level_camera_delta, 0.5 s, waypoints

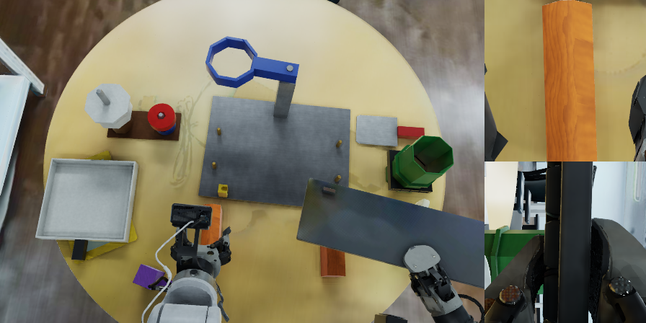R 318 747 68, -44 0 90, -1 -100 0, 22. L -73 787 112, 4 71 70, 100 1 -6, 73. Camera 918, 0 95 31, 100 0 0

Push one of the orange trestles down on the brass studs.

R500500501500500500478 L500503494499499499501
